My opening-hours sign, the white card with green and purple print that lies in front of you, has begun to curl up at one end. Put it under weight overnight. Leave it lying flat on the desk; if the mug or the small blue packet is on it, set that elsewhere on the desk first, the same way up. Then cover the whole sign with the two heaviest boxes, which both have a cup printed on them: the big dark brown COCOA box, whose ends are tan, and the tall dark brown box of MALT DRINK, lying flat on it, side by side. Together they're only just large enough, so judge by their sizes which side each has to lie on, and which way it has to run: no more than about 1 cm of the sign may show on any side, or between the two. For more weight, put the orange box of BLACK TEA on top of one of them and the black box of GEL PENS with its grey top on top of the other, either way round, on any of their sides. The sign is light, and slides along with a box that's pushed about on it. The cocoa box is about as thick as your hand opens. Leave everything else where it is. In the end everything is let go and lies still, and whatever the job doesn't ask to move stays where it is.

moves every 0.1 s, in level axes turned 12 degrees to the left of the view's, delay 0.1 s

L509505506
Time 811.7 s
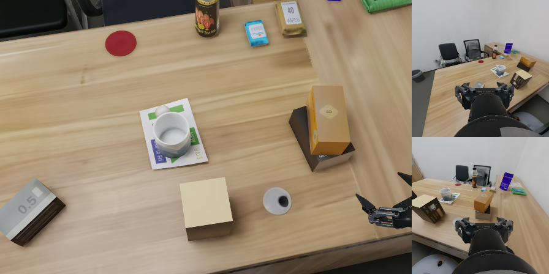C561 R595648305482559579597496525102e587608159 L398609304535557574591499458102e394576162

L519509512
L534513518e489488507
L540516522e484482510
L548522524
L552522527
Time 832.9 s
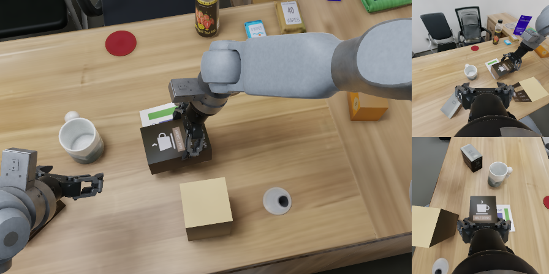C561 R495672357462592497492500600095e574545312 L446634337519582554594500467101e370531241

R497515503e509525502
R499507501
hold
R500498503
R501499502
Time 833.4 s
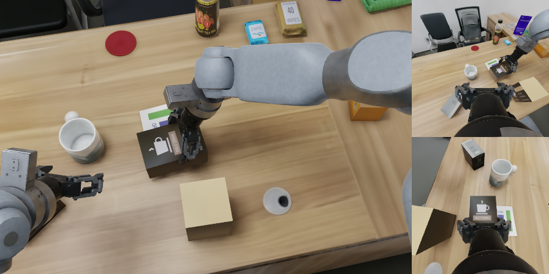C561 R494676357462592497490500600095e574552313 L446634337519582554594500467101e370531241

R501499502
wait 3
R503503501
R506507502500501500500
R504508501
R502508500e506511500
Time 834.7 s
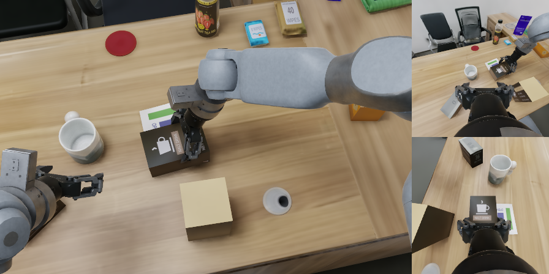C561 R495680358462592497492500600095e576556313 L446634337519582554594500467101e370531241

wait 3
R500502499
R500503499
R500502500500500500514
R500500500500500500508
R500500500500500500506
R500499499e505504499
R502492500e509500498
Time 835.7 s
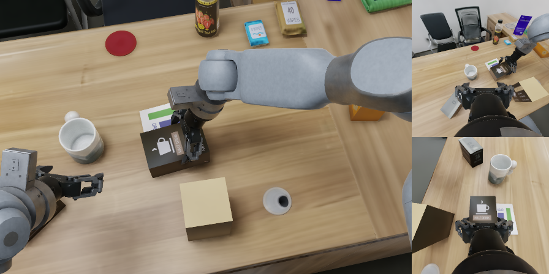C561 R495679359462592498491499600102e577555313 L446634337519582554594500467101e370531241

R504486498
R507474499
R509464500
R514456494499501503500
R519452485497501506500
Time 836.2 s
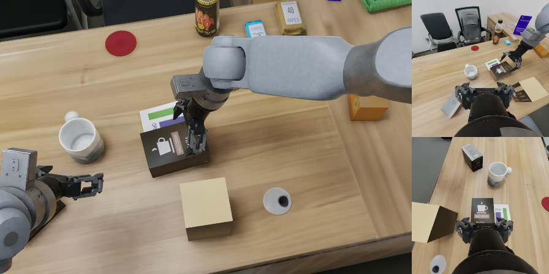C561 R499665358460591497492500600102e587549309 L446634337519582554594500467101e370531241

R527457470496501509500e557483476
R528462460496501510500e564489469
R530472449495501511500
R529476445495500512500
R529486442495501511500
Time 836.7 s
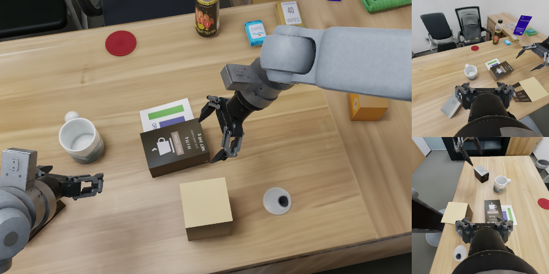C561 R513647339443582492494505600102e613543294 L446634337519582554594500467101e370531241

R528493440495501511500
R521505444496500509500
R516513451497500508500
R503522464497500507500
R496529477497501505500
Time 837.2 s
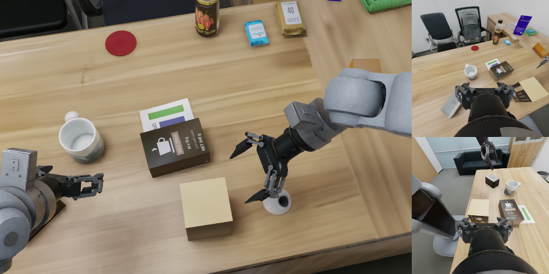C561 R522649315431571489494509599102e631547278 L446634337519582554594500467101e370531241

R493526488
R493521494
R495511498
R498505498
hold
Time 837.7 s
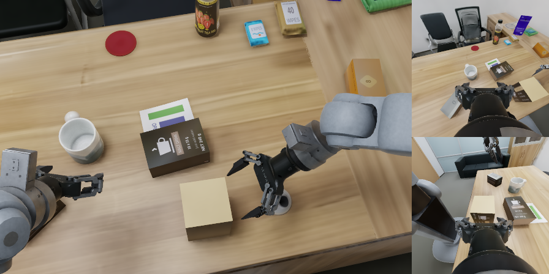C561 R520657313429570488494511599102e630552280 L446634337519582554594500467101e370531241

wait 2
R499506499
R498512499
R497514499
R495514498
R496510493
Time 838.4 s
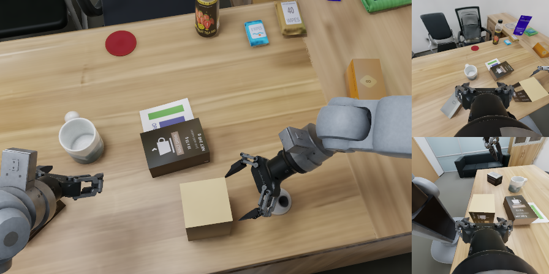C561 R518662313429570488494510599102e629554281 L446634337519582554594500467101e370531241

R497506488
R497506489503503500500
R496508493506507500500
R495509493506508500500e504499495
R494509495505507500500e500499500
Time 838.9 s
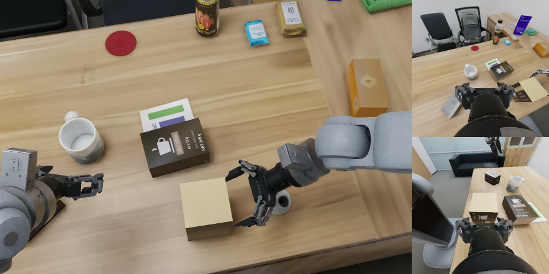C561 R516665311429570500502502600102e630555281 L446634337519582554594500467101e370531241

R495509497502503499500
R495509498
R498507499
R499503499
hold
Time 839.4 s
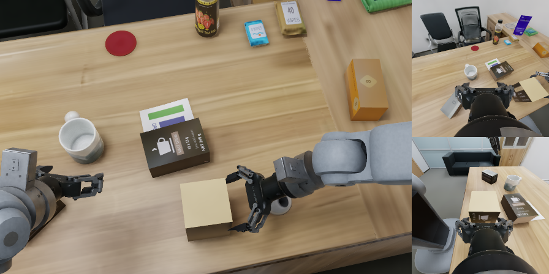C561 R514668311429571504505500600102e629556282 L446634337519582554594500467101e370531241

hold
R498505499
R496509499
R494512499
R493513500e487501515
R494511500e486498515
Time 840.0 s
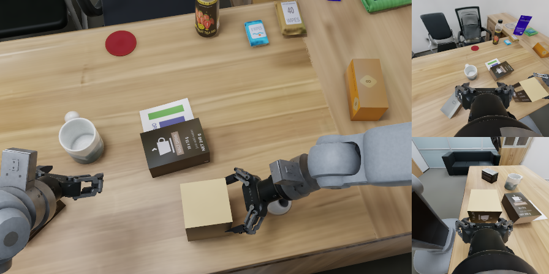C561 R511672311429570504505500600102e627558285 L446634337519582554594500467101e370531241

R497511499
R499506499500500500494
R501502499500500500494
R502500499500500500488e496493504
R502500498500499500489e496493504
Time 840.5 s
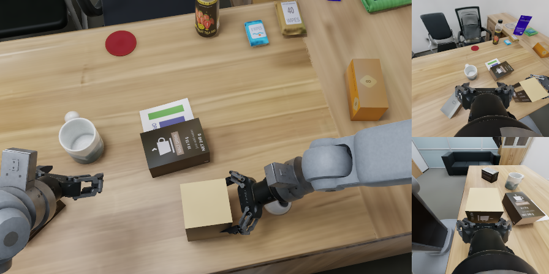C561 R511674311429570504506500600097e623558288 L446634337519582554594500467101e370531241

R501501498500499499490
R501501499500500499494
R501501499500500500494
R501501499499500500494
R501500499499500500504
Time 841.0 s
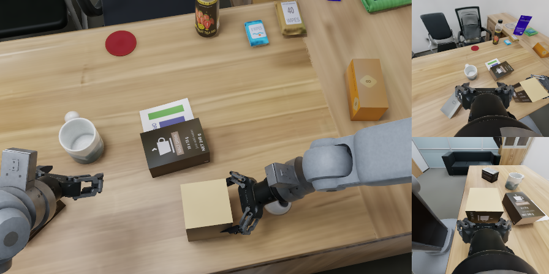C561 R511674311429570504505500600096e622556289 L446634337519582554594500467101e370531241

hold
hold
R500494499
R500487499
R499474500
R498463502
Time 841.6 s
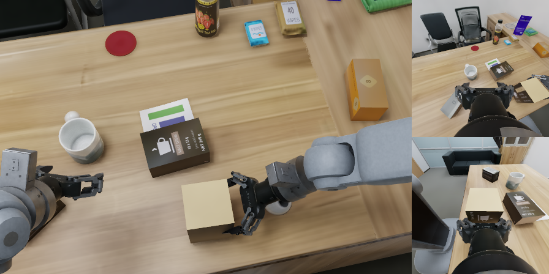C561 R512671310430571503505501600096e622552288 L446634337519582554594500467101e370531241

R497455505502492498500
R495452508504484495500
R492455522508478492500
R491462529510475491500
R490470535512474490500
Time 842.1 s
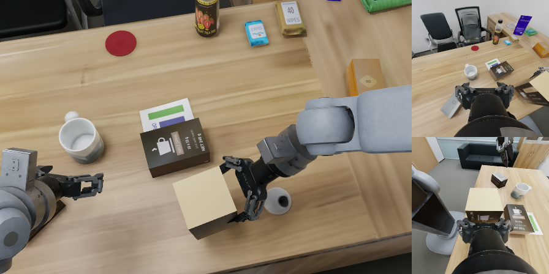C561 R511652314441580488475496597097e617537290 L446634337519582554594500467101e370531241

R490475537514475490500
R489480535515475490500
R489482534515475491500
R489485532515476492500e464485512
R490487531515476492500e468488509
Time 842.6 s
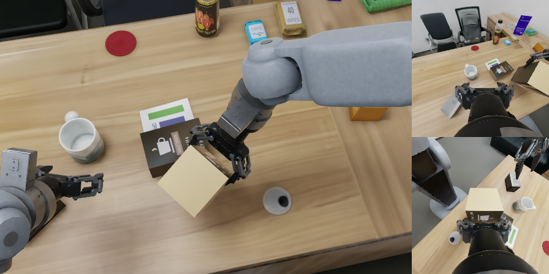C561 R508644330464592487433484572097e597525299 L446634337519582554594500467101e370531241

R489489528515476492500
R488490528516476493500
R489491527516476494500
R490491527516476494500e485498504
R490492526517475495500e491502504
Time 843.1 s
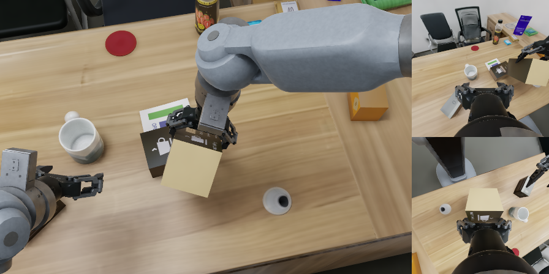C561 R506641344482598502406482530097e583520302 L446634337519582554594500467101e370531241

R488494524516475496500
R488496522515475496500
R489496524516476497500e499505503
R491497525516476498500e508511503
R489498523515476499500
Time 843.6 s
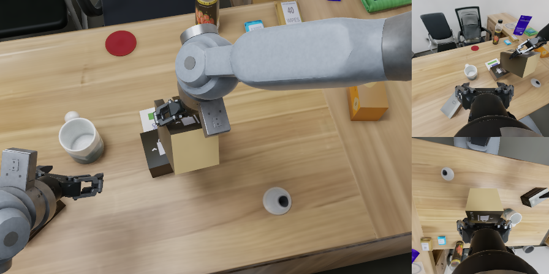C561 R502640358483596524403488480097e581521303 L446634337519582554594500467101e370531241

R490498524515476500500
R491499526515475500500
R493502527514475501500e518519503
R493503529513475503500e520523504
R492505531510476505500
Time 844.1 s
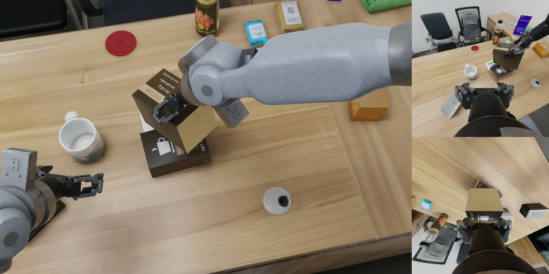C561 R496640371467586537425499434097e585527305 L446634337519582554594500467101e370531241

R493505534510475505500
R494507536508474505500
R496509537506474505500
R495513537504474506500e485536514
R494516535502473506500e474547516
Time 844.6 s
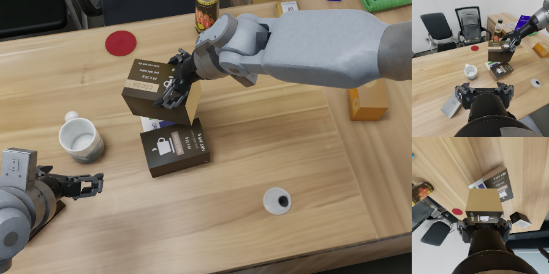C561 R491646385442578522468503405097e583541308 L446634337519582554594500467101e370531241

R496522529500474506500
R496525523499474506500
R501530511499481505500
R503531503500486505500
R504527496500494503500
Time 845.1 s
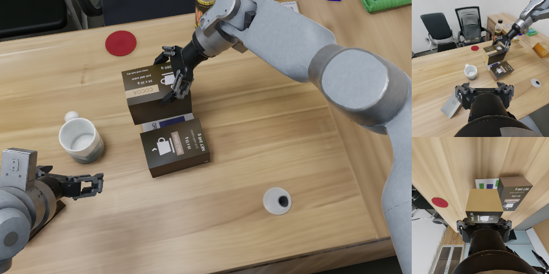C561 R489660388431572491511498401097e567566313 L446634337519582554594500467101e370531241

R502522496
R501512494
R501510493
R500503497
hold
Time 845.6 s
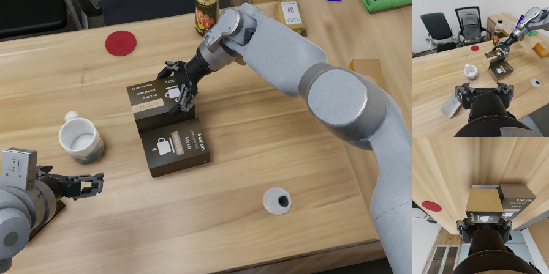C561 R489668385430571491511498401097e565575313 L446634337519582554594500467101e370531241

R501497502
R500497503
R500497503
R500497502
R499498501
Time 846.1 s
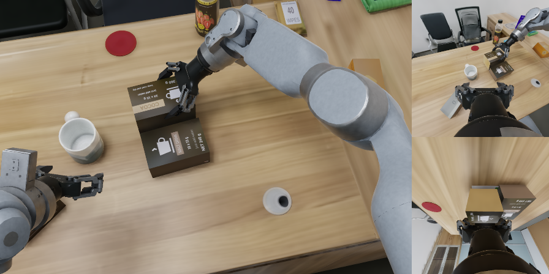C561 R490668385430571491511499401097e565575313 L446634337519582554594500467101e370531241

R499498501
hold
hold
hold
R502505497
R505510495500502500500
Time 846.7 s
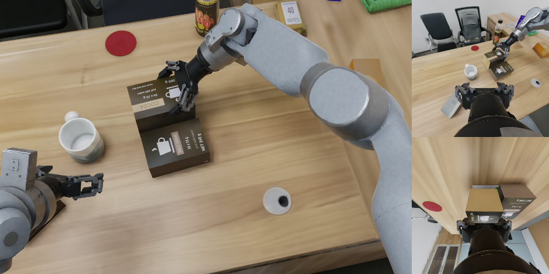C561 R489668385430571492511499401096e566574312 L446634337519582554594500467101e370531241

R505512496
R504511496
R502508499
R501507499
R500505500
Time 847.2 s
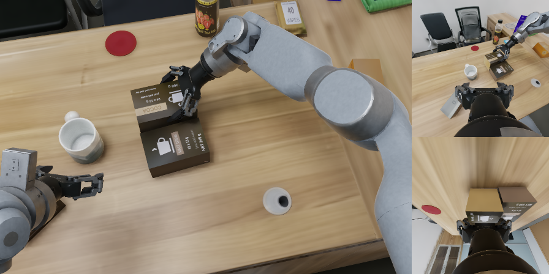C561 R491672384430571493509499400096e567575312 L446634337519582554594500467101e370531241

R500503499
R500502499
hold
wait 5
R500500500500499500514 L491506499498505501500
R501499500500500500506 L482511499495509502500
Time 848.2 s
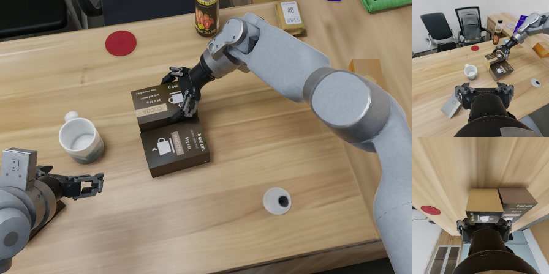C561 R491672384430571492510499400097e567576312 L446635336521583552593500462101e371529242

R501499501500500500505 L470516500492512504500e510476505
R502499499 L464518501490517506500e518463516
R505495500 L455520500489520509500
R507491499 L451523499488522510500
R512483501 L447526499489520510500e527474540
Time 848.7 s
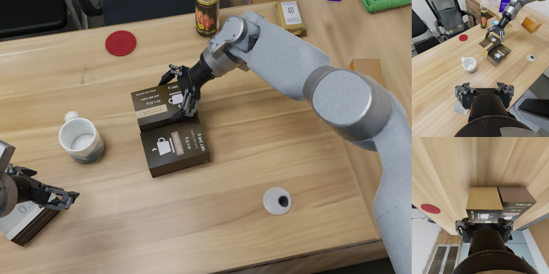C561 R491670384430571493510499400102e568574312 L430645333525593527574500432101e376520248

R515479501 L444527502491518510500e527480541
R514479501 L444529500495509507500
R513482500 L449530499
R509487498 L462530497
R507491499 L472529499
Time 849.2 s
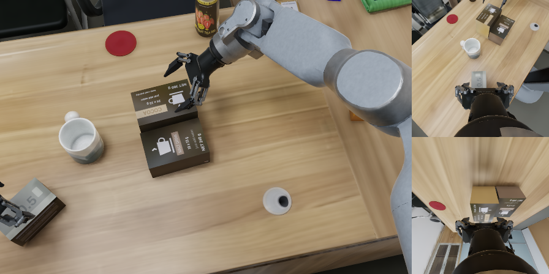C561 R497660385430571493510500400102e574566313 L406660332520597516562500422101e381518259

R504497498 L487523502
R503500499 L496519502
R502502499 L501509503
R502502499 L500503501
R502502499
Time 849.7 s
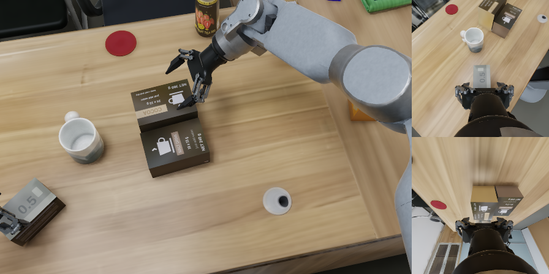C561 R498659385430571493510500400102e576564313 L403667333520597516562500422101e380524263

R502502499
R502501499
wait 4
R504494499500502500500 L499507501500500500494
R507487499500503499500 L499514503500500500494
R522486497501508499500 L500520502500500500494
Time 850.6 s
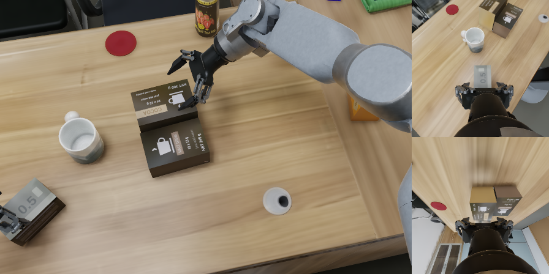C561 R500657385430571494507499400102e581560311 L403670333520597516562500422097e380525264

R534489496501512498500 L502522503
R550495489499516497500 L502520502500500500490
R554496488499519497500 L502518502500500500490
R559498485498522498500 L501513503500501500488
R559498486498524497500 L501511502500501500493
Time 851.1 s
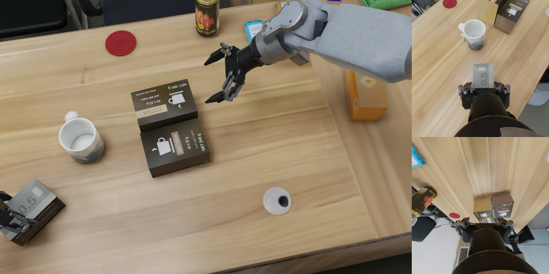C561 R524653384435574517474500403102e603546302 L404680334520597516562500422084e380531269

R559500485498525497500e542477467 L500504501500500500488e498505500
R557499486498525498500 L500499500500500500488
R560502486497526497500 L501498500500500500488
R560501488497527497500 L501499500500500500490
R559501488497527498500 L501499501500500500492
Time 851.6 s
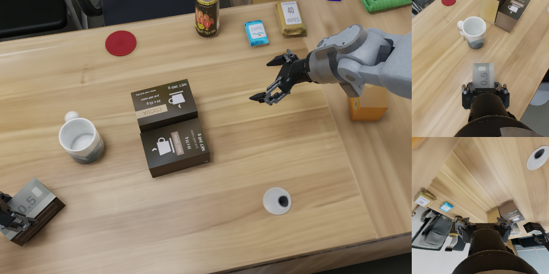C561 R557654379455579542431500427102e623539285 L403681334520597516563500422072e380533270

R559502489497526498500 L501499501500501500493
R559503489497526498500 L502499501500501500494
R559502490497527498500 L501499500500500500494
R560503491496527499500 L501499500500500500504
R560504492496526499500
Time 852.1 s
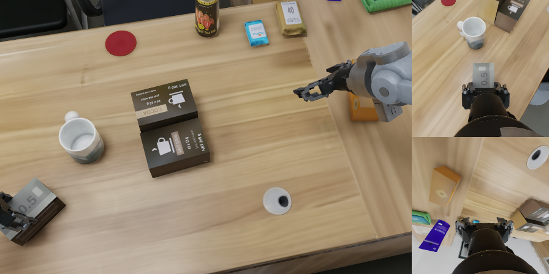C561 R588656374482583553405499470102e634539271 L404680334520597516562500422071e380533270

R562505493497525499500
R562506492497524499500
R559507494497521499500
R554507496498519499500
R545509498498515500500
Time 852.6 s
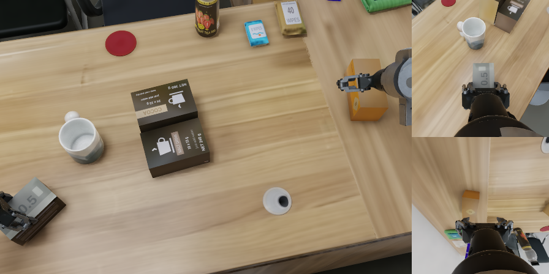C561 R617659370504586550401499510102e638542265 L404680335520597516562500422071e380532270

R536511499499512500500
R522513502500507499500
R509515504
R501509504
R500502503
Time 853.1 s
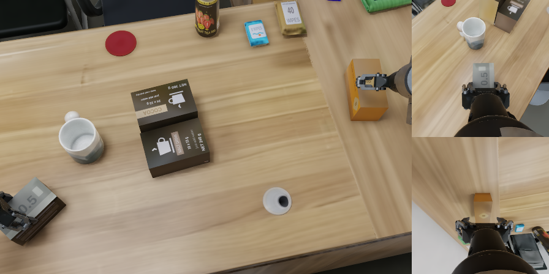C561 R627665370510587548402500521102e638544266 L404680335520597516562500422071e380532270

R500498503
R499498503
hold
hold
hold
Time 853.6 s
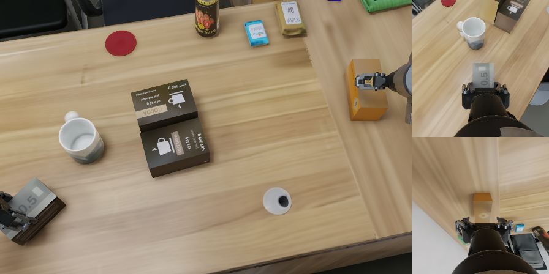C561 R627665371510587549402500521102e638544267 L404680335520597516562500422071e380532269

hold
L500492500
L500484500
L506479502500502499500
L511478501500503499500
L524480505500507500500
L537482508500511500500
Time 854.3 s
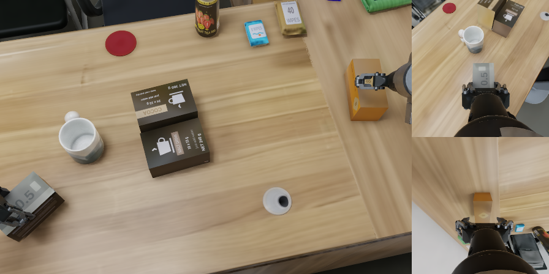C561 R627665371510587549402500521102e638544267 L407671336520597515559501419071e382527268

L549483511500514499500e513493515
L554484511500516499500e515495519
L557486511500518500500
L557487512499518500500
L557488512499517499500
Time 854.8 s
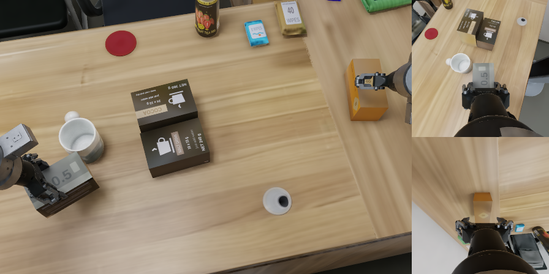C561 R627665371510587549402500521102e638544267 L434662342524597509533500406071e392522278

L555488514500517500500e525500525
L555489514500515500500e524502523
L557489514500513499500
L555490514500507499500
L556491515
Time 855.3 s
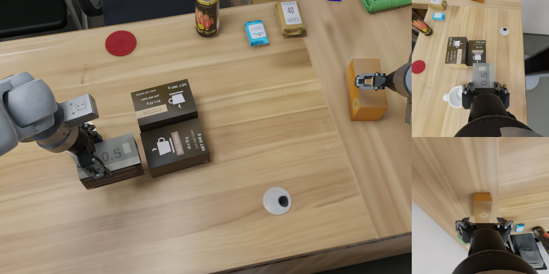C561 R627665371510587549402500521102e638544267 L463657348526597502510500400071e407521291

L555493515
L556493516
L550496515
L546498514
L533505510
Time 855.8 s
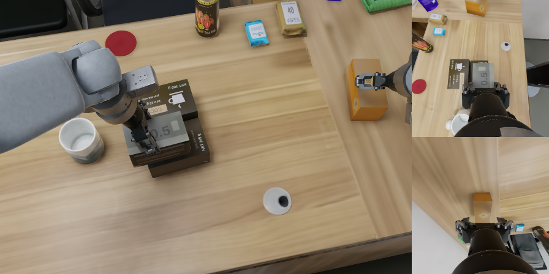C561 R627665371510587549402500521102e638544267 L490654355526597502509500400071e422523300

L525510508
L511514505
L504514502
L500509501
L500503501
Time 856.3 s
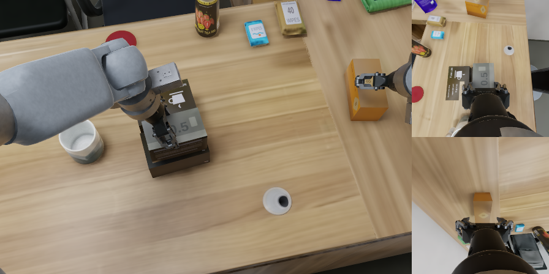C561 R627665371510587549402500521102e638544267 L496659356526597502509500400071e428527304

hold
hold
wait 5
L499504501
L498508503
L498509503
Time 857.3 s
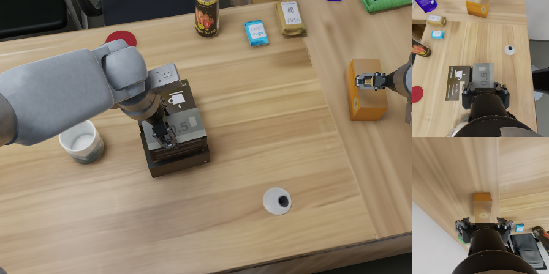C561 R627665371510587549402500521102e638544267 L496661357526596502509500400071e429528305

L498508501
L499506500
L499505501
L499504501
L499503501
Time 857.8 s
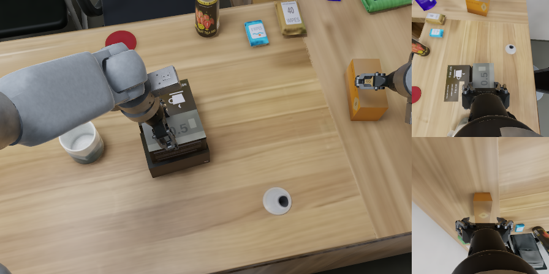C561 R627665371510587549402500521102e637544267 L496663358527596502509500400071e429530306

L499502500
L499502500
L499502500
L499502500
L499502500
hold
R502507503500500500494 L499501500500500501521
R503513506500500500494 L499500500500500501521
R503521507499500500492 L498494499500500500516
R502524508499500500495 L497488499500500500505
